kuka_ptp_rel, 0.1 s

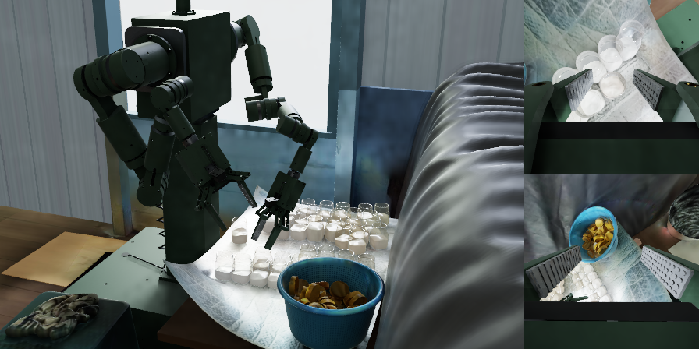R joints 111 -106 76 141 -23 -128 -145, 346 -419 323, 56 2 -83, -51 -78 -36, 85. L joints -116 -120 148 -50 -36 76 68, 288 -116 112, -30 -42 -86, -81 59 0, 63. Camera 860 -1675 931, -32 88 -34, 94 34 0

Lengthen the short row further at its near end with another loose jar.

L: PTP_REL {A1 0.01, A2 0.60, A3 0.00, A4 -1.62, A5 -0.15, A6 1.04, A7 -0.52}
L: GRIP(64.3)
